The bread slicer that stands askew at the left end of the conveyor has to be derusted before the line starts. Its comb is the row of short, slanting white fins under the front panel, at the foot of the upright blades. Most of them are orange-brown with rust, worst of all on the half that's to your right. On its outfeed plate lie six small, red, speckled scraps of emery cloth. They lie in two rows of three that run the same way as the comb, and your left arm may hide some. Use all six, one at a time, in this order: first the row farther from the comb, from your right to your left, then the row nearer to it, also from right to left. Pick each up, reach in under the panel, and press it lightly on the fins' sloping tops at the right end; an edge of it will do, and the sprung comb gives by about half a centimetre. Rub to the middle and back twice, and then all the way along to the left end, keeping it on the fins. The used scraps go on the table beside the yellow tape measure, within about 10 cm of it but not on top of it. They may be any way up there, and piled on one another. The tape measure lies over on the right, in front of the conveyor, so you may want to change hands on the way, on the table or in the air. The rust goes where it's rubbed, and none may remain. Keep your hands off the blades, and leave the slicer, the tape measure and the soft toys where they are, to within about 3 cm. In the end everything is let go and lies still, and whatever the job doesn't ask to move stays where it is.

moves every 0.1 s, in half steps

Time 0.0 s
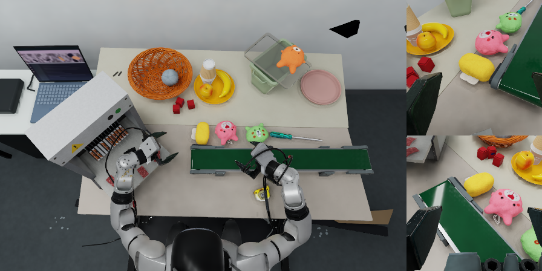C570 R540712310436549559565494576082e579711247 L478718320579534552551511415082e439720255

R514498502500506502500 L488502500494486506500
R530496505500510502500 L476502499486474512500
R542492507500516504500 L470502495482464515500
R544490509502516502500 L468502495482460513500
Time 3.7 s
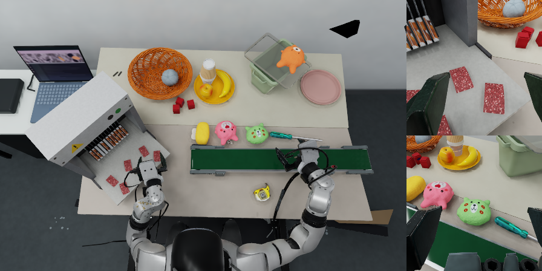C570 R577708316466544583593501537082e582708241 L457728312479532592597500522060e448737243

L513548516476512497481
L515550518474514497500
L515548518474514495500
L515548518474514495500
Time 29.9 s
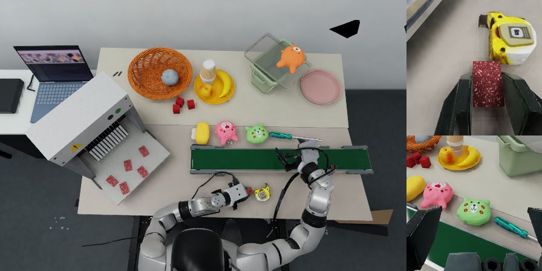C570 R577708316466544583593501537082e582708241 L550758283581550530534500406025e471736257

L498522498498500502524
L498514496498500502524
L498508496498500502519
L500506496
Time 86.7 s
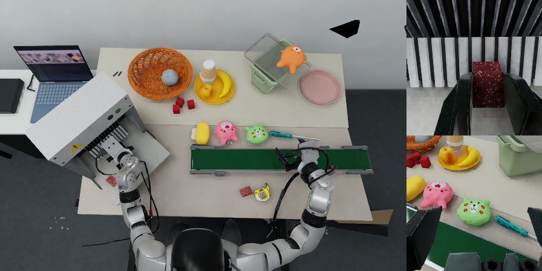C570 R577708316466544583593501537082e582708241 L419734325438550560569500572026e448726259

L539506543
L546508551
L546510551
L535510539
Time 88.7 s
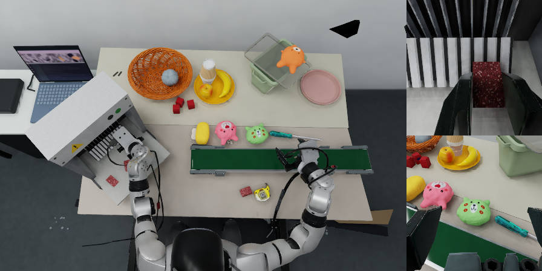C570 R577708316466544583593501537082e582708241 L427734334438550560569499572026e454723265

L523510527
L502506504
L490504488
L469502465
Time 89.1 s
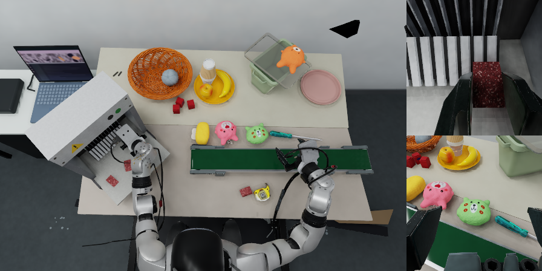C570 R577708316466544583593501537082e582708241 L428735334438550560570500572025e455722265

L452500450
L446498442
L448496442
L448498440
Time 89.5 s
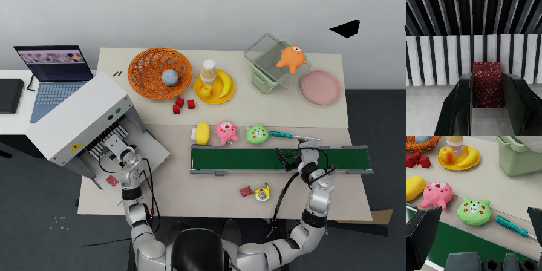C570 R577708316466544583593501537082e582708241 L418735325437550560569501572025e448727258

L446498438
L448498442
L450498444
L458498453
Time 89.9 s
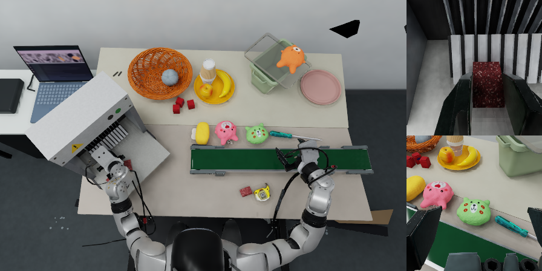C570 R577708316466544583593501537082e582708241 L409735315437550560569501572025e442729250

L465500461
L483496477
L495492484
L506480486
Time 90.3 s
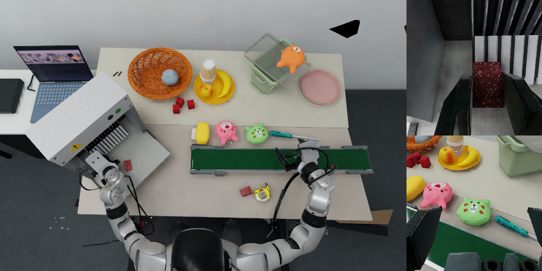C570 R577708316466544583593501537082e582708241 L407733311437550560569501572025e440729248

L511468484
L521458483
L527458481
L520474485
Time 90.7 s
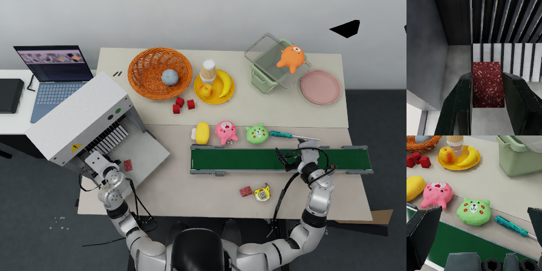C570 R577708316466544583593501537082e582708241 L411726308437550560569500572025e442728251

L508492492
L500502496
hold
hold
hold
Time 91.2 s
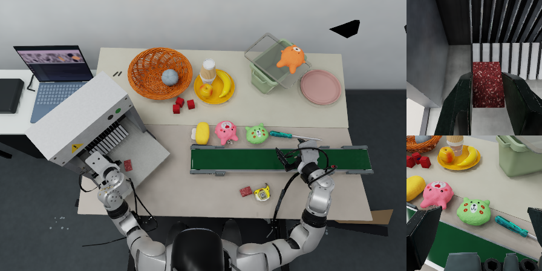C570 R577708316466544583593501537082e582708241 L411725308438550560569500572025e442728252

hold
hold
hold
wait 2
L528504505498516500490
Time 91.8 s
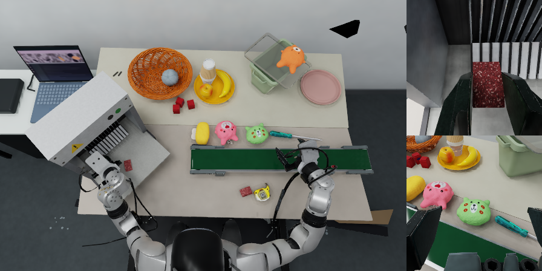C570 R577708316466544583593501537082e582708241 L412725308438551560570501571025e442728251

L556504512498534500490
L577502517500546500490
L581502519502548500490e485502478
L585504517502548500490e479498475
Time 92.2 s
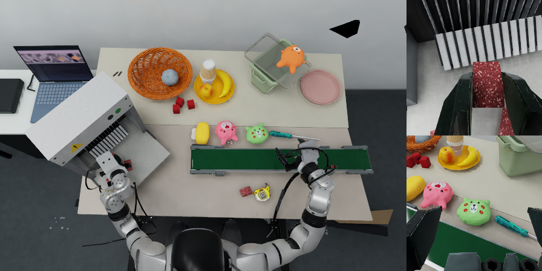C570 R577708316466544583593501537082e582708241 L423726310454551573585502552025e442729250

L591504517502548498490
L595504515502550496490
L590504511502548498490
L590508507500548500490e483492485
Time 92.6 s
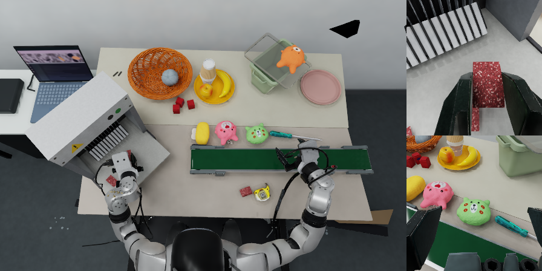C570 R577708316466544583593501537082e582708241 L438727312478551583597501525025e440729247

L588508505500546500490e481490485
L590508503500546498490
L594508505502546496490
L586508501502542498490
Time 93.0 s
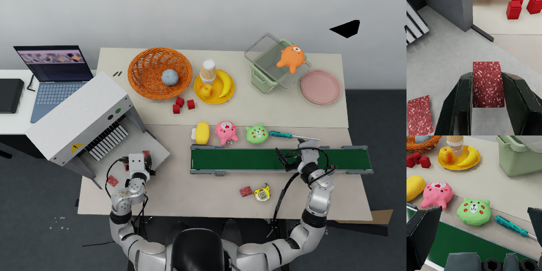C570 R577708316466544583593501537082e582708241 L454729313502552585600500497025e438728246

L582506501502540500490e494492502
L582506501502540500490e492488502
L584506501504540498490
L586508495504540496490
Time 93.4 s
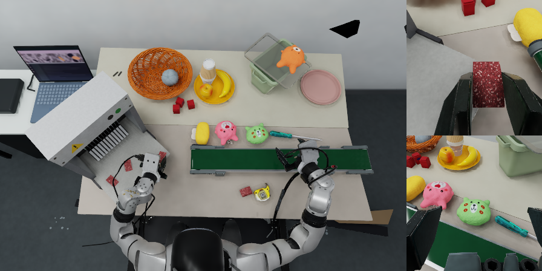C570 R577708316466544583593501537082e582708241 L469732312524553582596500471025e438727247

L584508491504538498490
L582508487504538498490
L579510483504538498490e504498510
L577510479504536498490e504498508
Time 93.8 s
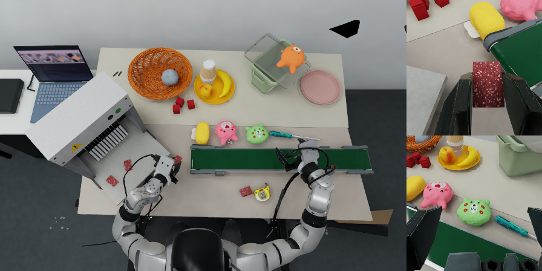C570 R577708316466544583593501537082e582708241 L483735309543553573586499449025e439728248

L579510477504536498490
L579510477504534498490
L577512475504534498490
L575512474504532498490
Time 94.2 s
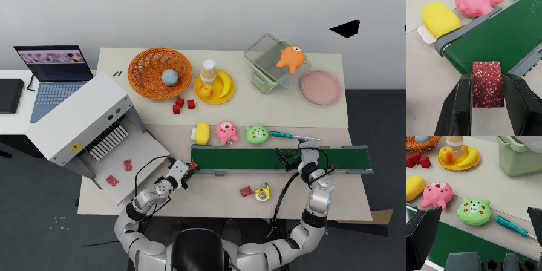C570 R577708316466544583593501537082e582708241 L497739304558553562573499432025e441728250

L575512474504530498490
L577510471504528498490
L577510471504528498490
L575512474504524498490
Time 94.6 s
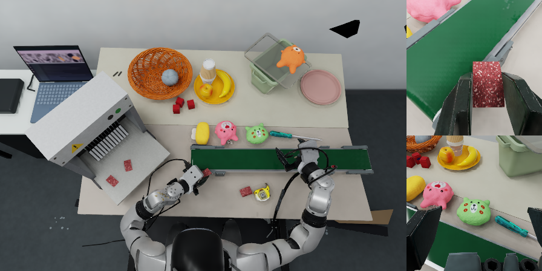C570 R577708316466544583593501537082e582708241 L510742297569552550559499420025e446730253

L575514478504522498490
L575514478504520498490
L575514478504518498490
L575514478502516498490
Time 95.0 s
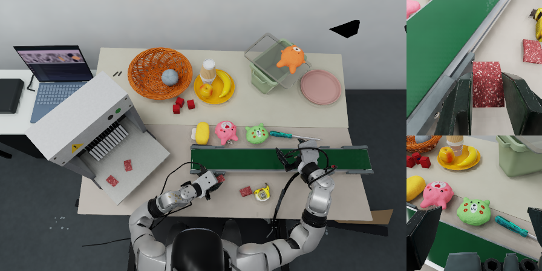C570 R577708316466544583593501537082e582708241 L523746292575552541548499413025e453732256

L575514478502516500490
L575514478504514500490
L575516478504514498490
L575514478504512498490
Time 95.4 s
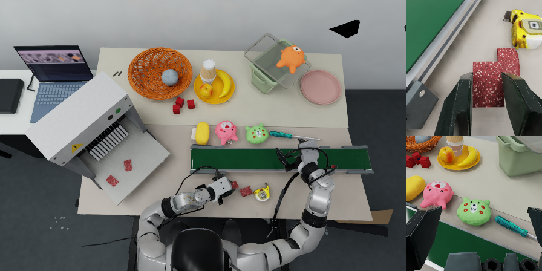C570 R577708316466544583593501537082e582708241 L536750287578553533540499408025e462734258

L575512478504510498490
L577512475504510498490
L575514478504508498490
L550506488
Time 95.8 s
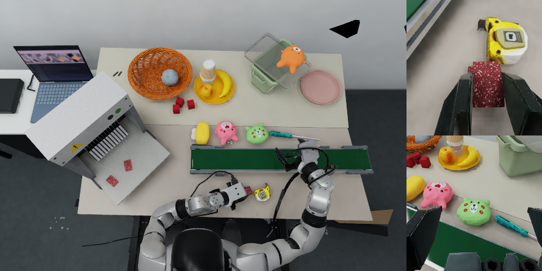C570 R577708316466544583593501537082e582708241 L549754282580553528534499406025e471734258

L524512497
L510518504
L510516502502500494490
L508514500
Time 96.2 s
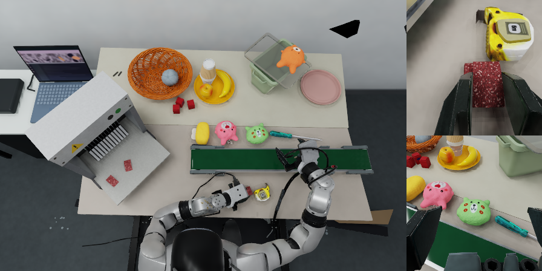C570 R577708316466544583593501537082e582708241 L550759282580553529534499406025e472735257

L508502500502500496524
L508496500502500498524
L506496500502500498519
L506496500
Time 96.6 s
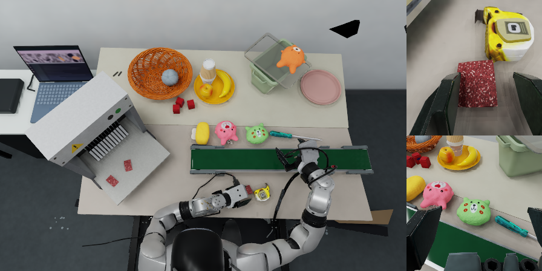C570 R577708316466544583593501537082e582708241 L550759282581552529534499406048e472735257

L506494500
L506494500
L504494500
L502484500
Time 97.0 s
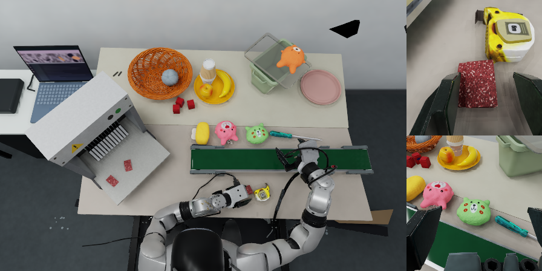C570 R577708316466544583593501537082e582708241 L550759282580552529534500406048e472735257

L504470500
L496450494
L486436492
L488450492
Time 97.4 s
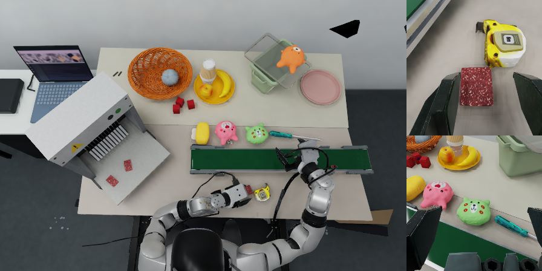C570 R577708316466544583593501537082e582708241 L549753282580552529534500406048e472735258

L496472496
L502488498
L502490500
L504490500
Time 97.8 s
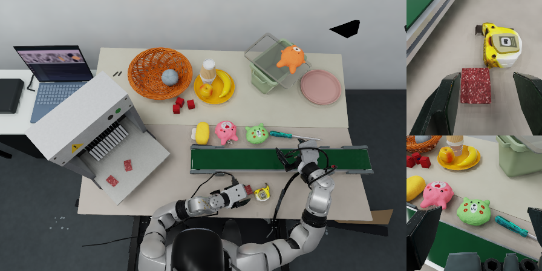C570 R577708316466544583593501537082e582708241 L548751281580552529534500406048e471735258

L504490500
L502494500
L502494500
L502496500
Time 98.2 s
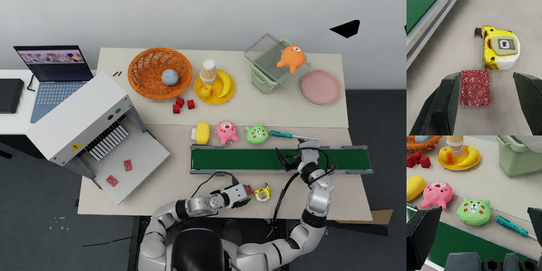C570 R577708316466544583593501537082e582708241 L548750281581551529534500406048e471734258

hold
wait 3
L478488515500492500500
L455478529500484500500
L441470538500480500500
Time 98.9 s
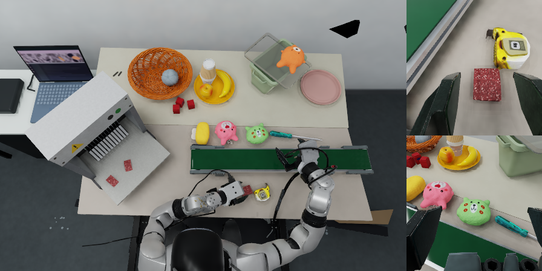C570 R577708316466544583593501537082e582708241 L544747285579551534540501408048e469734258

L437472538498478500500
L435472536498478500500
L435472536498478500500
L433472536498476502500
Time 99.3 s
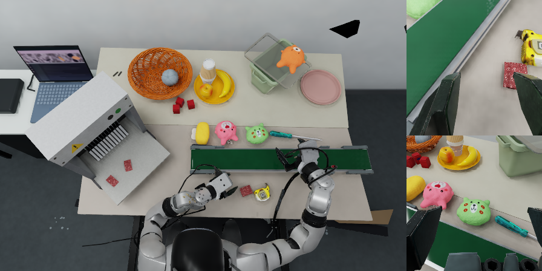C570 R577708316466544583593501537082e582708241 L533742292574550545552500414048e464734258

L431476534498476502500
L429478532498476502500
L427480532498476502500
L425482528498474500500
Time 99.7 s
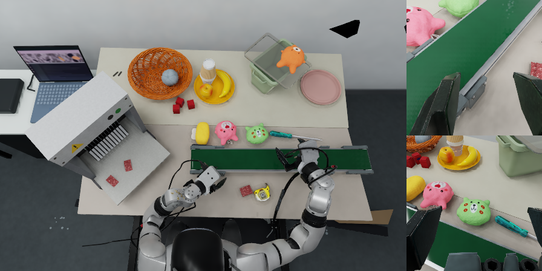C570 R577708316466544583593501537082e582708241 L521737298566550556564500423048e461734258

L423484525498474500500
L421488521498474502500e454488496
L421490519498474502500e442482496
L424494510496474500500
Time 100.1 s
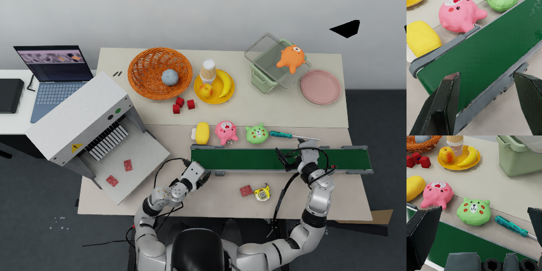C570 R577708316466544583593501537082e582708241 L506734302555551566576502436048e454732256

L430490504498474496500
L422496503498472498500
L418498503498472500500e443488466
L418500501500472500500e441484462
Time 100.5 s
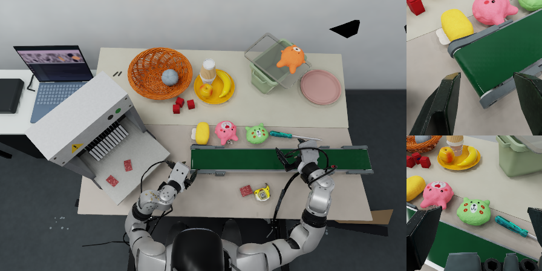C570 R577708316466544583593501537082e582708241 L492733303543551575586501450048e447732251

L420500501500470498500
L424498500500472496500
L418496503500470500500
L414498503500470500500
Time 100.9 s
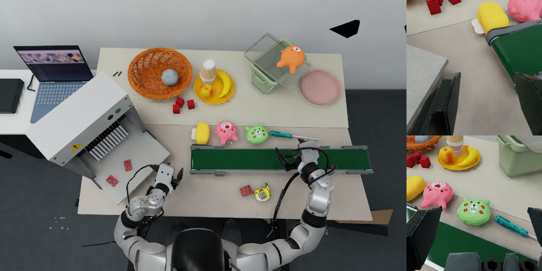C570 R577708316466544583593501537082e582708241 L479733303530551581594500466048e440730244

L416500503500470500500
L414500503500470500500
L412498503500470502500
L410498503500468502500e475484465
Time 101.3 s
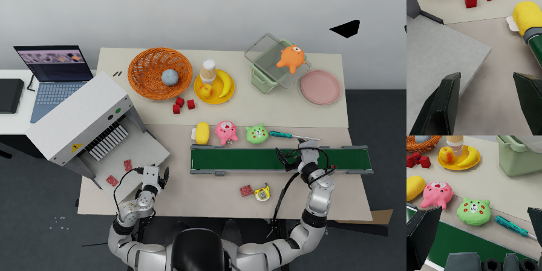C570 R577708316466544583593501537082e582708241 L465733303516551585598499482048e436730238

L408500503498468502500
L408500503498468502500
L408500503500468500500
L436502502500478502500
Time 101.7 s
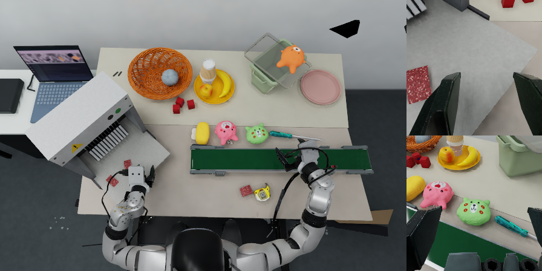C570 R577708316466544583593501537082e582708241 L451733303501551586600499499048e433728233

L440502500500478502500
L440504500498480502500
L436504498496478502500
L454504500496486502500
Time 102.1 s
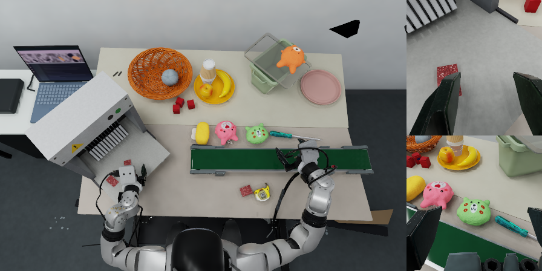C570 R577708316466544583593501537082e582708241 L443732304493550586600499509048e433728231

L462504497496488502500
L464506497496488504500
L462506497498488504500
L466506497498488504500
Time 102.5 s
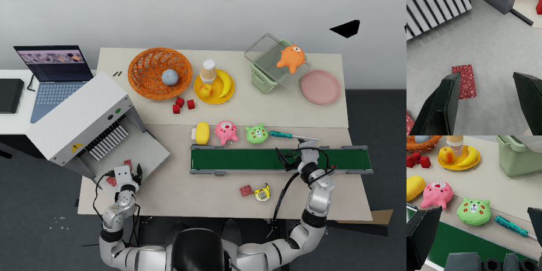C570 R577708316466544583593501537082e582708241 L439732304488550586599499514048e433727230

L468504497498490502500
L470504497496490502500
L470506497496490502500
L472506497496490502500
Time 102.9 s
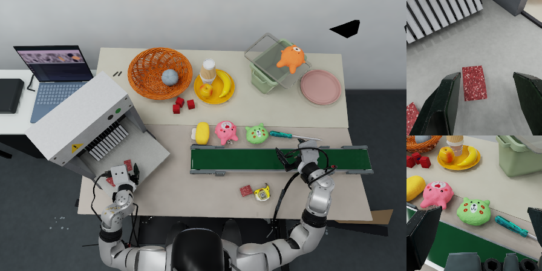C570 R577708316466544583593501537082e582708241 L436733304485551585598498518048e432727230

L478504497498494502500
L482504497498494504500
L486504496496496504500
L488504496
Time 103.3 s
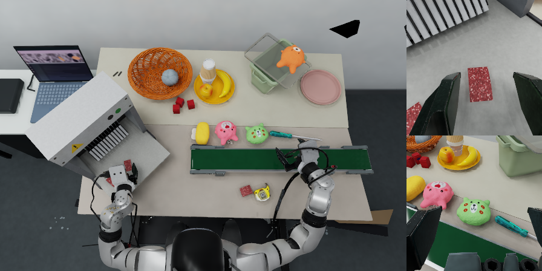C570 R577708316466544583593501537082e582708241 L434732304483550585598499520048e432727230

L490506496
L492506496
L492504496
L494502498
